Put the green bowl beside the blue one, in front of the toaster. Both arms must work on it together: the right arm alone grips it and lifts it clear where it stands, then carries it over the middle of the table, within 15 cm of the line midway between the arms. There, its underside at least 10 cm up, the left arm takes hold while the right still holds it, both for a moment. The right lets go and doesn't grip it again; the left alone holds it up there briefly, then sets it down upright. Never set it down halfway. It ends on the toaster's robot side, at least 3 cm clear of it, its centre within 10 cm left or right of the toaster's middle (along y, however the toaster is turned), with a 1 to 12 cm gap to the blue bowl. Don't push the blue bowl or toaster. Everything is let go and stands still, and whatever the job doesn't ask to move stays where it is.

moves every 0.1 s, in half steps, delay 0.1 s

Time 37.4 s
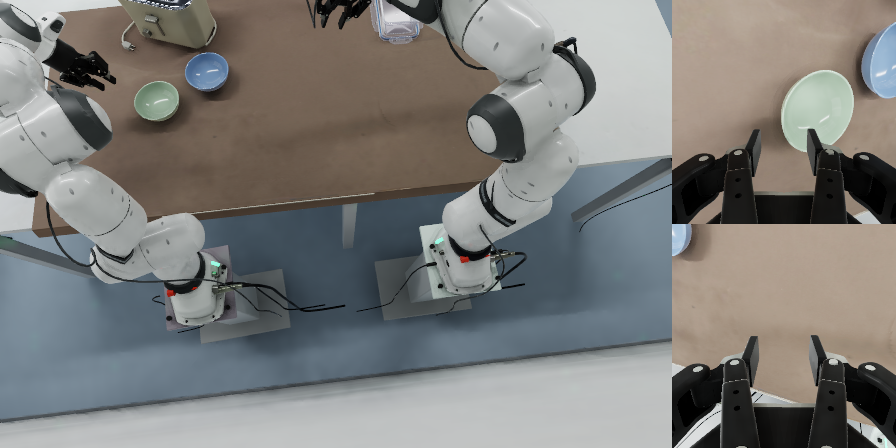C573 R491710448467594494593534517044e576650350 L330751435539592504590461517044e370654337

L502486484
L504490487
L505498491
L505504495
L502508498
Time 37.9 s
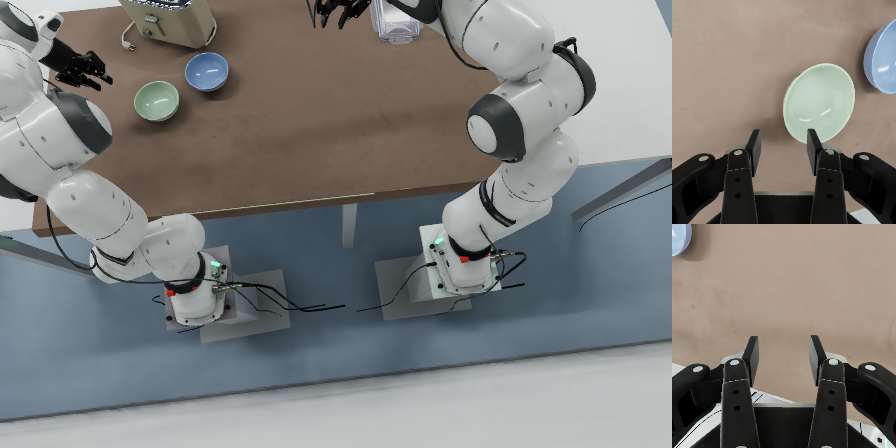C573 R491710448467594494593534517044e576650350 L330748433537593503591463518044e371653335

L500506502
L497504505
L497502506
L495500507
L497500506
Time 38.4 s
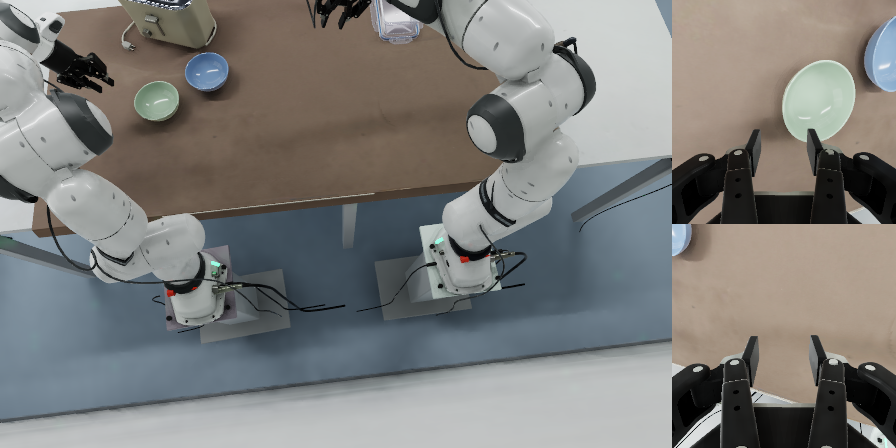C573 R491710448467594494593534517044e576650350 L331749432538593503591462518044e371653335

L497500505
L499502504
hold
hold
hold
